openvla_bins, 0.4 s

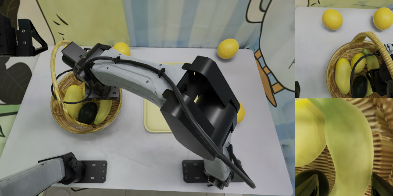R -163 -6 558, -23 31 92, 97 -4 25, 59. L -287 -118 342, 2 -12 99, 100 -1 -2, 98. Camera 577, -1 -38 -92

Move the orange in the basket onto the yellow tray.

136 105 86 129 114 128 153 128 128 128 128 128 128 255
